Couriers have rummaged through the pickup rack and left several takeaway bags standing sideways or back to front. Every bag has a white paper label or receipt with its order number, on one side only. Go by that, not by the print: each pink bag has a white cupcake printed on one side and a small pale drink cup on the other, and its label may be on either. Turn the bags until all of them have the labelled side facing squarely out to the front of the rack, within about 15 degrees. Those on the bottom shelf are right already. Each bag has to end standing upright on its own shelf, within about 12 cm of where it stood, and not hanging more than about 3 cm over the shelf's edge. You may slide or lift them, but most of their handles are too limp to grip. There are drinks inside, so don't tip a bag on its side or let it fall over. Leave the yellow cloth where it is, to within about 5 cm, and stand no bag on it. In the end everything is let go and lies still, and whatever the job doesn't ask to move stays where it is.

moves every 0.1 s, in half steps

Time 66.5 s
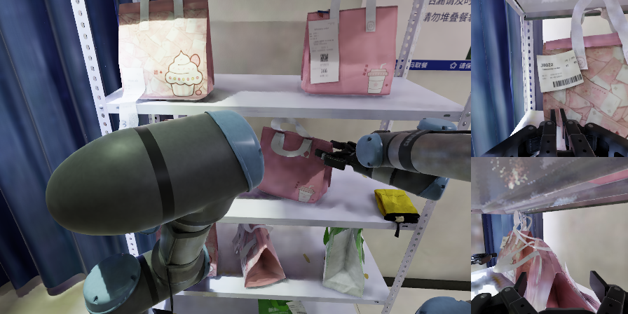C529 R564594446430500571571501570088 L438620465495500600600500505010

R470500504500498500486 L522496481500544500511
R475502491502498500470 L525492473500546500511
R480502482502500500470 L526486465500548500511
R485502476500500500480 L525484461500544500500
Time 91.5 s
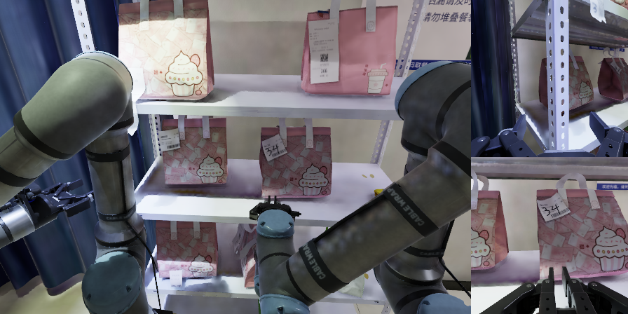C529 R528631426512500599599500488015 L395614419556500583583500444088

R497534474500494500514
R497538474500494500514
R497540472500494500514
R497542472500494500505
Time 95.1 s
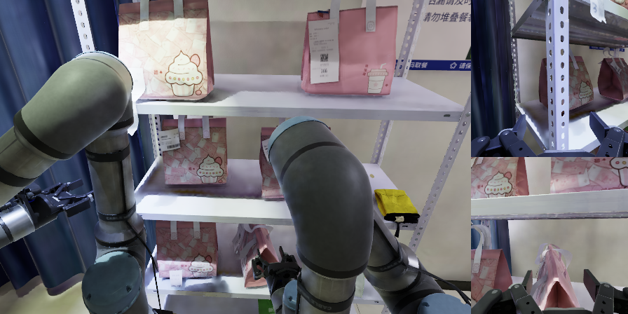C529 R527678420486500599599501514074 L395614419556500583583500444088

R505536495500494498514
R505534491500494498514
R505532489500494500514
R505530489500496500505
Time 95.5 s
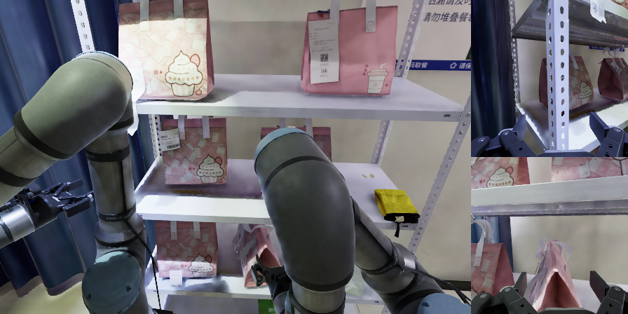C529 R527682419483500599599500517088 L395614419556500583583500444088

R505528489
R503526490500496500500
R503522492
R503520492
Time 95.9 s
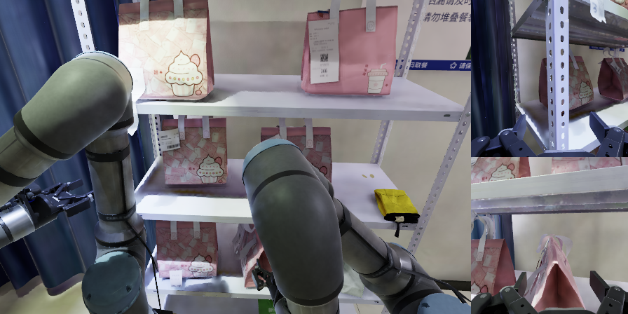C529 R528685418482500598598500518088 L395614419556500583583500444088

R503518494
R503516494
R503514494500498500500
R503514496
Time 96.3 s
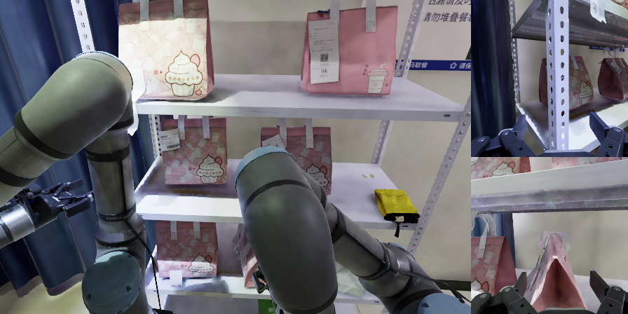C529 R528687417481500598598500519088 L395614419556500583583500444088

R502512496
R503512496
R502510496
R502508496502498500500
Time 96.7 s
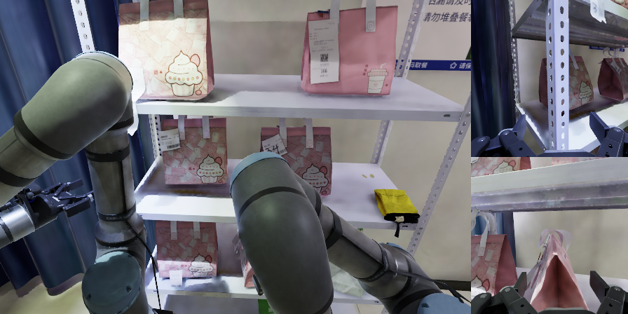C529 R528689417480500598598500520088 L395614419556500583583500444088

R502508496
R502508496
R502508498
R502508498
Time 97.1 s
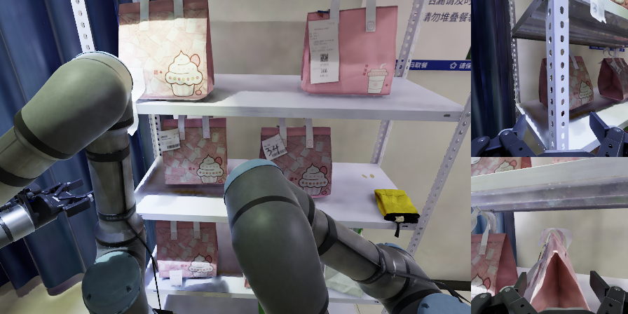C529 R528690416480500598598500520088 L395614419556500583583500444088

R504508498
R504508498
R503508496500498500500
R502508496
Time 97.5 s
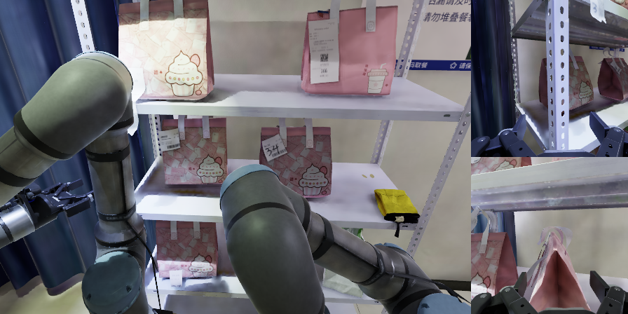C529 R528691416480500598598500520088 L395614419556500583583500444088

R502506498
R502504498
hold
hold
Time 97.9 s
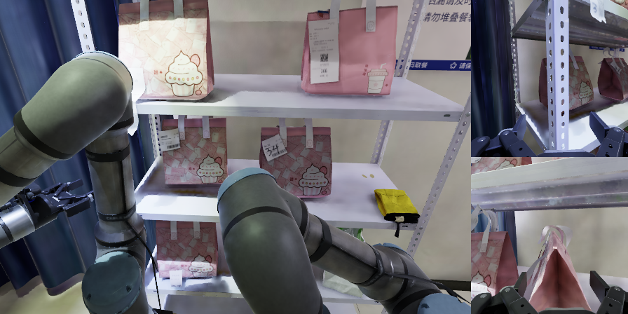C529 R528691416479500598598500521088 L395614419556500583583500444088

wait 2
R499500506
R499500510
R497500523
R494500533500502500500
R491500541
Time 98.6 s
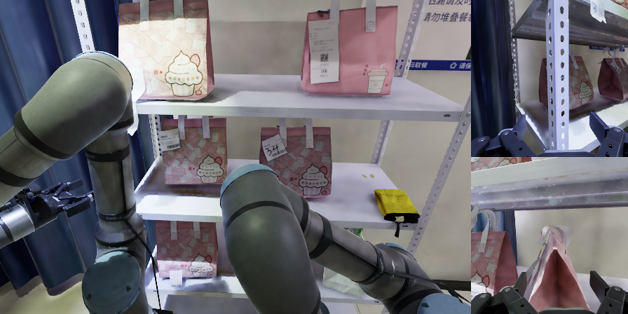C529 R528692418479500598598500521088 L395614419556500583583500444088

R491500545
R490500548500504500500
R493500539
R491500539
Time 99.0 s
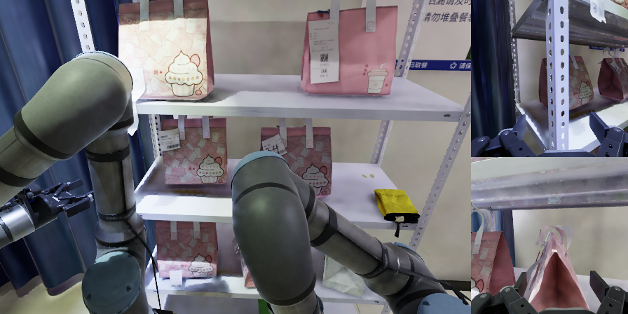C529 R527692423480500598598500520088 L395614419556500583583500444088

R491500541
R489500544
R490498548
R490498550
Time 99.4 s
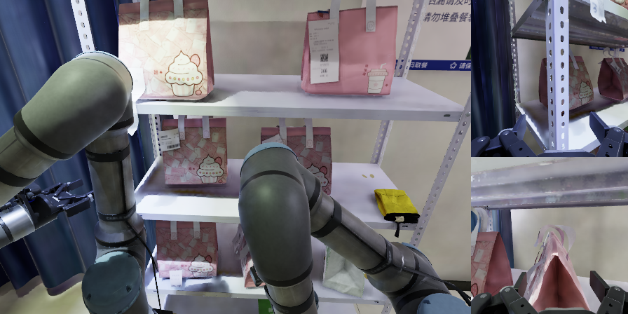C529 R526692428481500598598500519088 L395614419556500583583500444088

R491498541
R491498541
R491498541
R489498544
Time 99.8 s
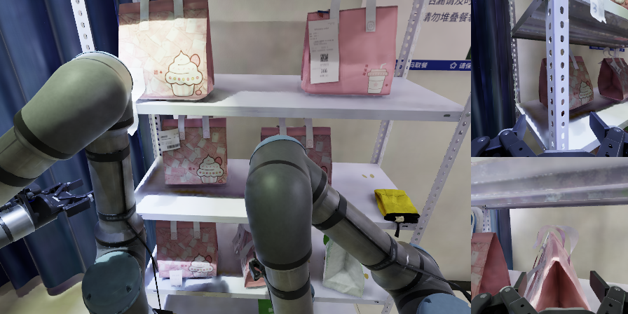C529 R525692433481500598598500519088 L395614419556500583583500444088

R490498548
R491498539
R492498535500498500487
R494498531500498500487
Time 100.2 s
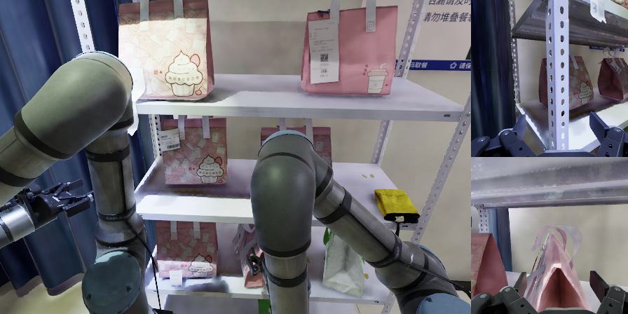C529 R524692437481500598598500519088 L395614419556500583583500444088

R496498517500500500465
R499498506500500502465
R500498498500492502463
R501498494500484502467
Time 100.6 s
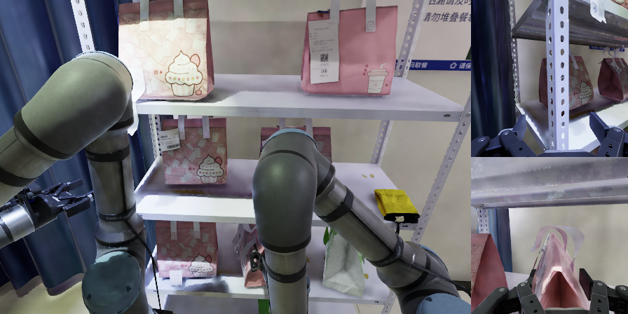C529 R524692439479500598598500521058 L395614419556500583583500444088

R501498492500468500479
R501500492500456500489
R497500488500446500500
R492500487500440500500
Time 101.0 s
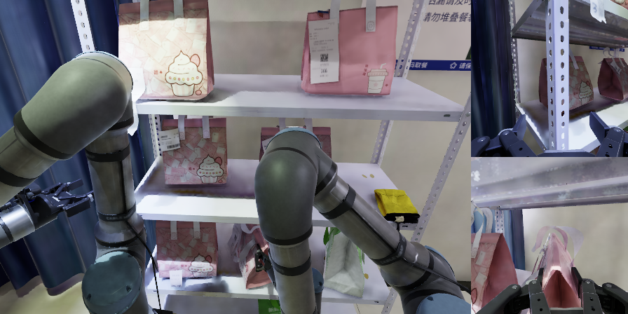C529 R524692438464500593593500536043 L395614419556500583583500444088

R488500481500436500500
R483500478500434500500
R488500481500450500500
R492500485500466500500
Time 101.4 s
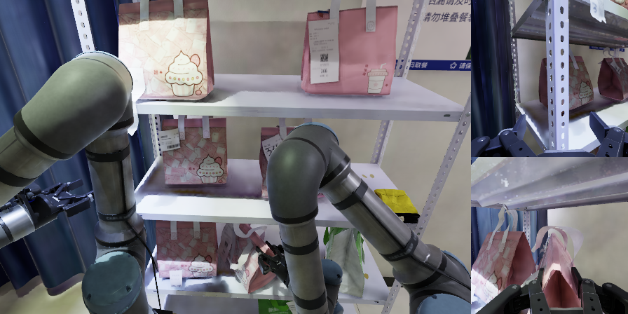C529 R522692436441500581581500559043 L395614419556500583583500444088

R502500484500480500525
R508500483500490500525
R517500478500498500537
R523500473500504500537
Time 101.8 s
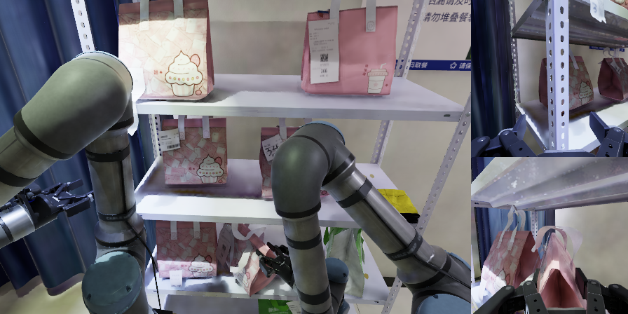C529 R523692434437500577577500563061 L395614419556500583583500444088

R528498468500508500526
R530498466500512500512
R532498464500512500500
R527500471500510500500
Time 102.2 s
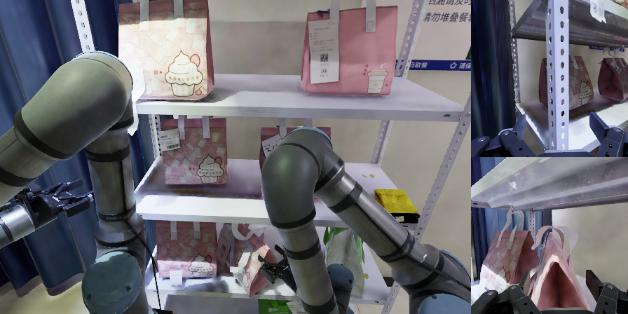C529 R526692430440500580580500560080 L395614419556500583583500444088

R526500469500510500500
R526500469500510500500
R526500467500510500500
R528502464500512500500
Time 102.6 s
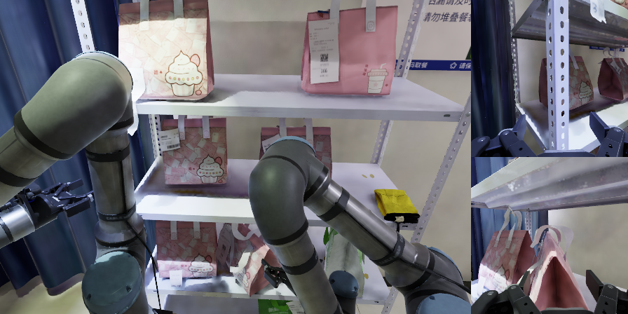C529 R529692427443500582582500557080 L395614419556500583583500444088

R530502462500512500500
R524502469500510500500
R509506475500510500483
R491512479500512500483
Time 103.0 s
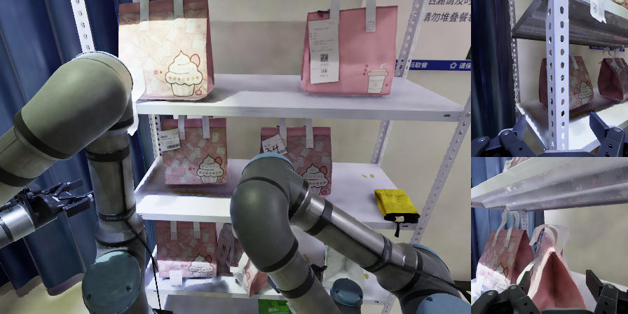C529 R532692422447500584584500553080 L395614419556500583583500444088

R478518483500514500483
R470522483500514500490
R464524484500516500494
R470520487500512500500
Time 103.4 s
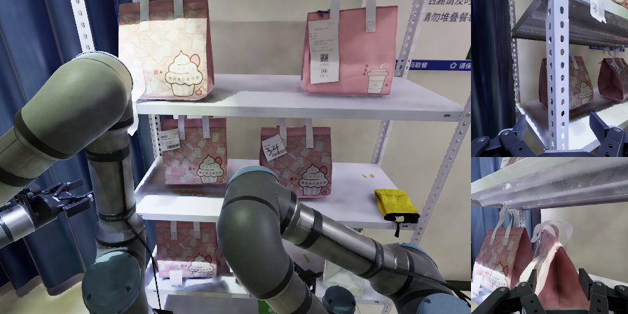C529 R529694420451500587587500549063 L395614419556500583583500444088

R470520487500514500478
R468520486500514500478
R466522486500516500478
R464524484500516500490
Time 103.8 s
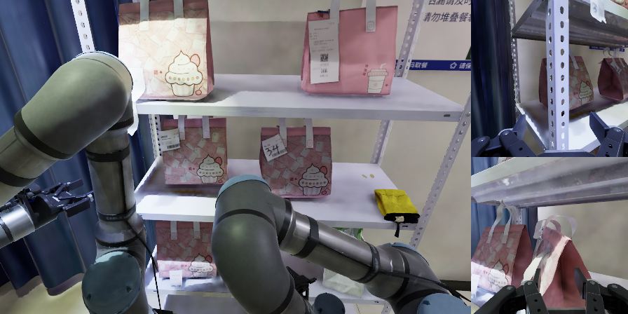C529 R525697418457500590590500543046 L395614419556500583583500444088

R462524482500516500489
R462524482500516500500
R462524482500516500500
R468520486500514500500
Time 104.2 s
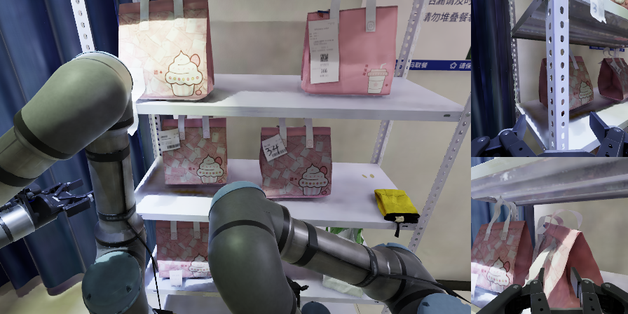C529 R521700417463500593593500537041 L395614419556500583583500444088

R468520486500514502480
R466522486500516502480
R464524486500516502480
R462526486500516500490
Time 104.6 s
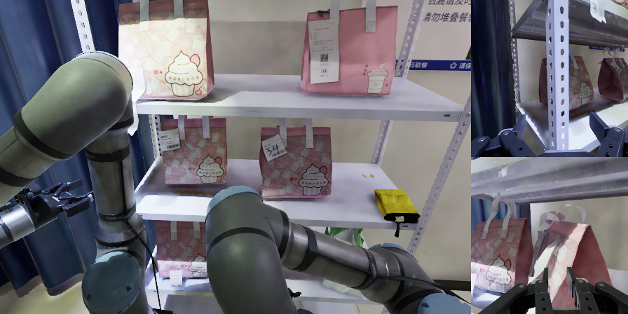C529 R517703415469500595595500531025 L395614419556500583583500444088

R464526486500516500492
R466524486500516500500
R468522488500516500500
R471520489500514500480
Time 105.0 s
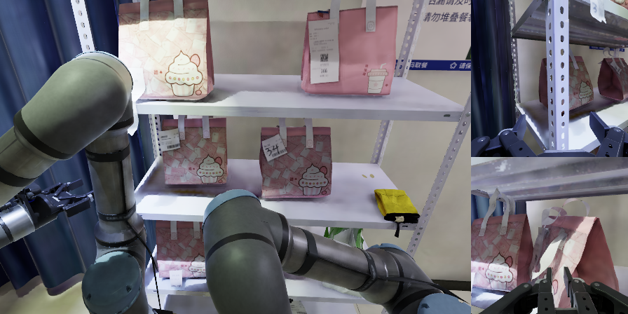C529 R514706413475500597597500525021 L395614419556500583583500444088

R473520493500512500480
R477518495500512500479
R479518494500510500490
R481516496500510500490
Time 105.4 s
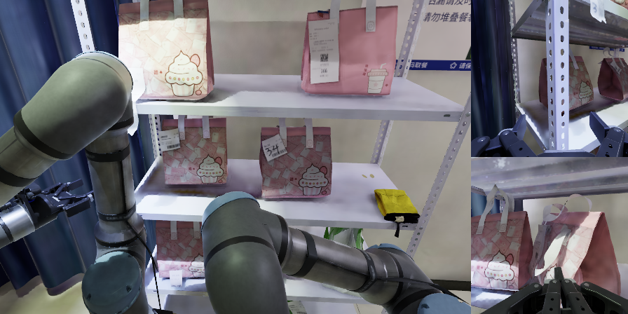C529 R510708413480500598598500520000 L395614419556500583583500444088

R483514496500508500500
R484512498500508500500
R486512498500508500500
R488510497500506500500
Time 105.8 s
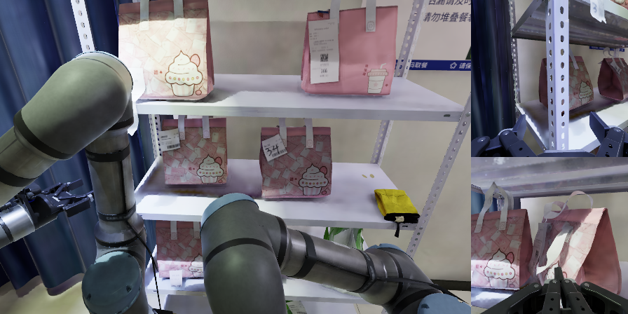C529 R508710412483500599599500517000 L395614419556500583583500444088

R490510497500506500500
R490510497
R490508497500504500500
R492508499
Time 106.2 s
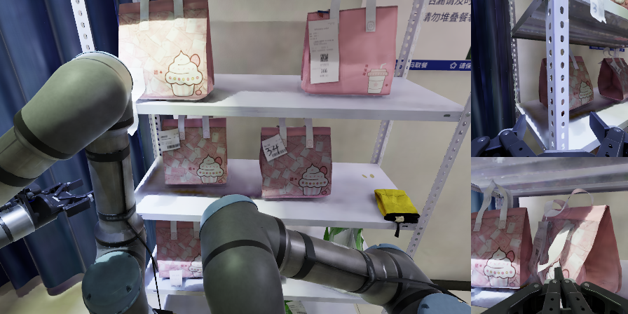C529 R507711412485500599599500515000 L395614419556500583583500444088

R492506499500504500500
R492506499
R494506499500504500500
R494506499
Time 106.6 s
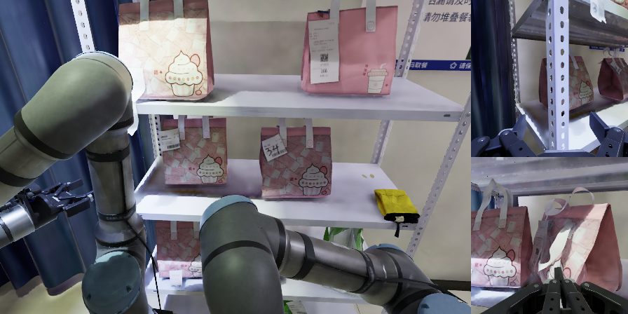C529 R507711412486500599599500514000 L395614419556500583583500444088

R494506499500504500500
R494506499
R494506499500504500500
R494506499
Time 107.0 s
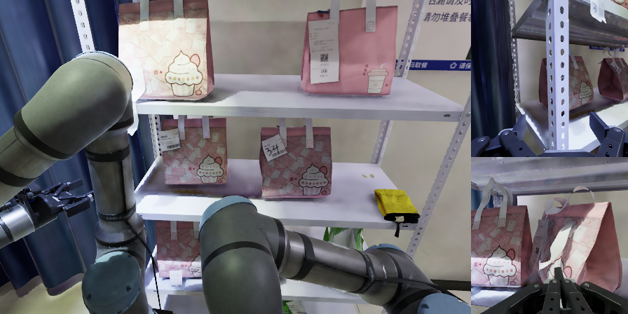C529 R506712412488500599599500512000 L395614419556500583583500444088

R492506499500504500500
R494504499
R494504501
R496502500
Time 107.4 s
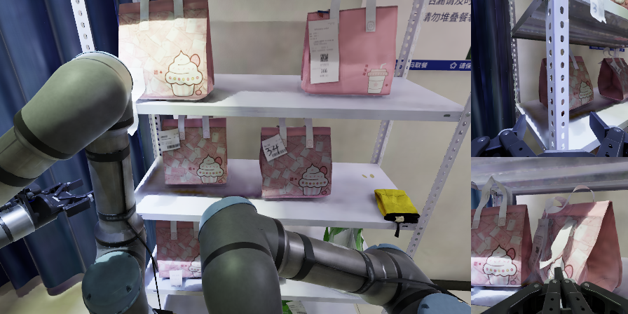C529 R505713411489500599599500511000 L395614419556500583583500444088

hold
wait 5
R502500504
R503500506
R506500517
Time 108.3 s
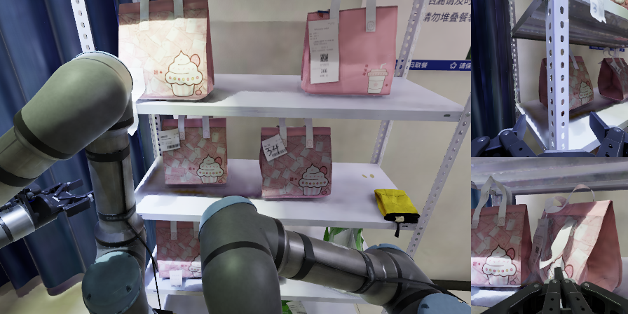C529 R505713412490500599599500510000 L395614419556500583583500444088

R509500527
R512500535
R515500541
R517500544
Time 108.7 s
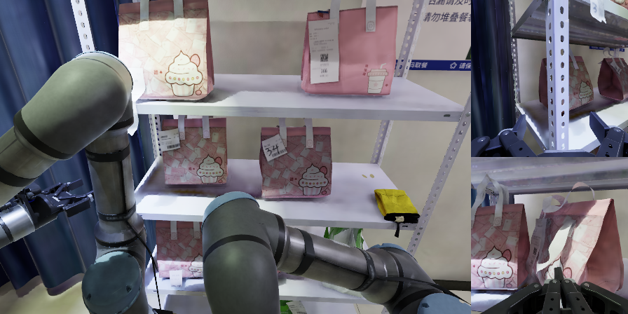C529 R506713416490500599599501510001 L395614419556500583583500444088

R514500537
R514500537
R513500539
R513500541
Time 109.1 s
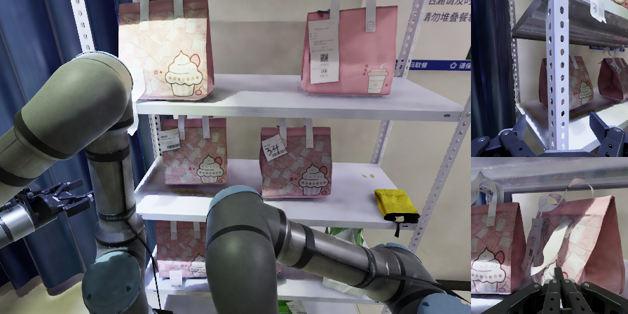C529 R508713420490500599599500510000 L395614419556500583583500444088

R513500545
R510498535
R517498528
R527498521
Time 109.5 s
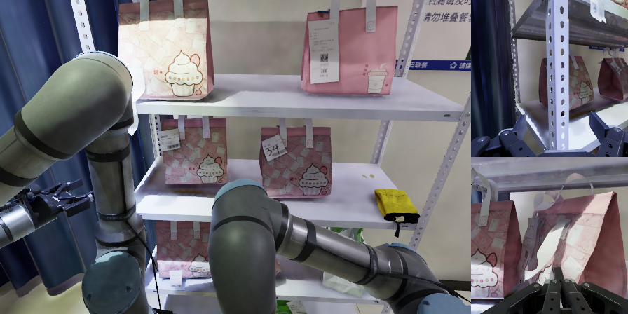C529 R510713425490500599599500510000 L395614419556500583583500444088

R534498516
R542498513
R535500510
R538500512
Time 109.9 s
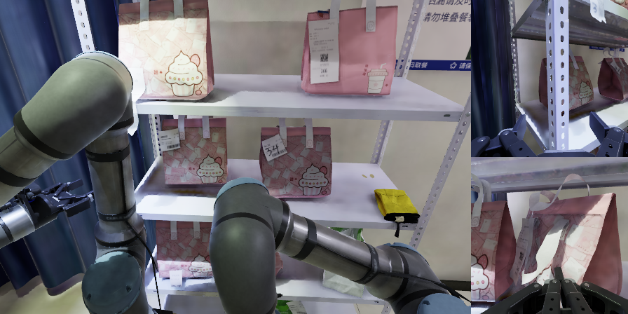C529 R514713427490500599599501510000 L395614419556500583583500444088

R538500512
R542500515
R544500515
R536500514
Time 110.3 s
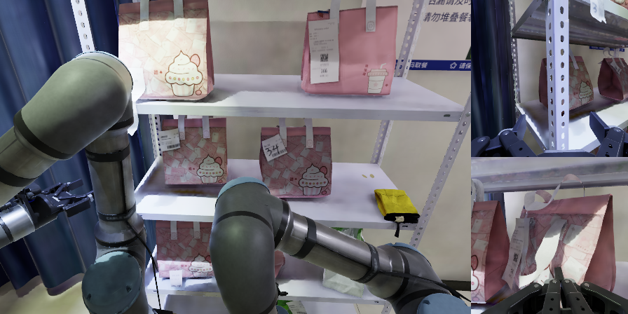C529 R519713428490500599599501510000 L395614419556500583583500444088

R536500514
R536500516
R539500520
R543500521
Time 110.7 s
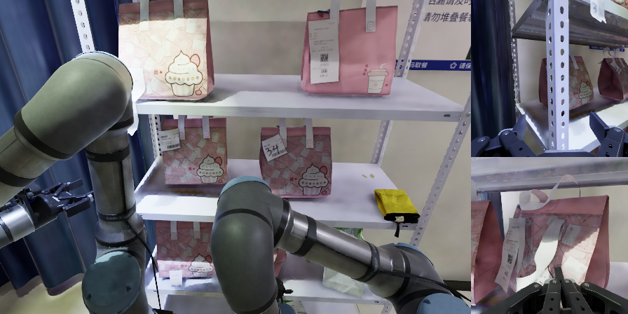C529 R523713430490500599599501510001 L395614419556500583583500444088

R534500518
R535500520
R535500520
R537500524
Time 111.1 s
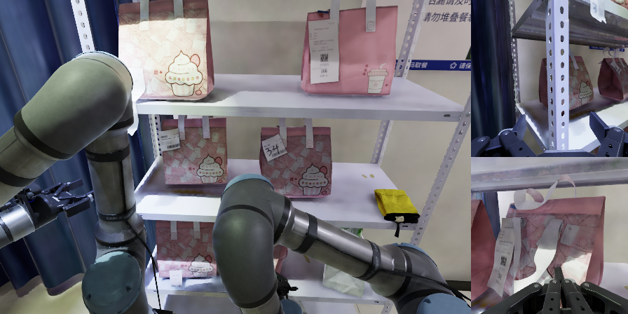C529 R528713433490500599599501510001 L395614419556500583583500444088

R537500526
R531498520
R529498521
R527498521
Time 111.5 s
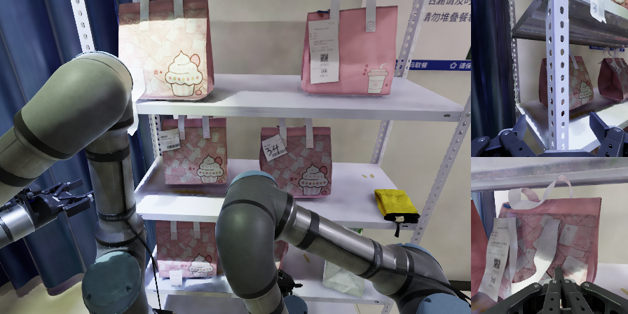C529 R532713436490500599599501510001 L395614419556500583583500444088

R527500523
R527500523
R525500521
R522500519
